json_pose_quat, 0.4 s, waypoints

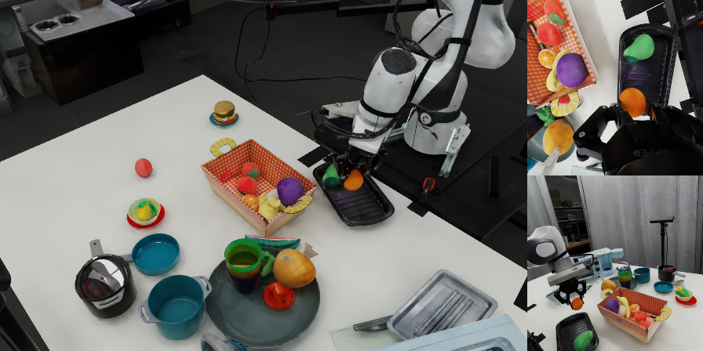R 394 12 127, 3 -14 -99, -94 34 -8, 45. Camera 1099 473 878, -49 -55 -67, -75 66 1
{"arm": {"position": [0.394, 0.012, 0.127], "rotation": [0.027, 0.568, -0.819, 0.068], "gripper": 0.045}}

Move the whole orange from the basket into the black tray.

{"arm": {"position": [0.375, 0.049, 0.093], "rotation": [0.004, 0.533, -0.842, 0.083], "gripper": 0.005}}
